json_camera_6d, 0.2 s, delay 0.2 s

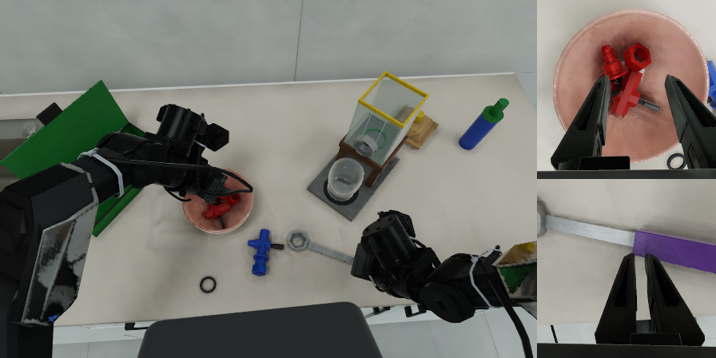R 187 163 675, -15 8 98, 95 29 13, 4. L -101 12 690, 37 18 91, 79 46 -41, 42. Camera 722, 0 -47 -88
{"right": {"position": [0.187, 0.163, 0.675], "rotation": [0.276, -0.954, 0.119, 0.949, 0.290, 0.126], "gripper": 0.004}, "left": {"position": [-0.101, 0.012, 0.690], "rotation": [0.492, -0.870, -0.030, 0.788, 0.459, -0.411], "gripper": 0.042}}

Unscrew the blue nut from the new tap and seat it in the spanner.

{"right": {"position": [0.095, 0.166, 0.641], "rotation": [0.218, -0.966, -0.135, 0.974, 0.207, 0.091], "gripper": 0.042}, "left": {"position": [-0.093, 0.010, 0.646], "rotation": [0.712, -0.616, -0.338, 0.587, 0.786, -0.195], "gripper": 0.043}}
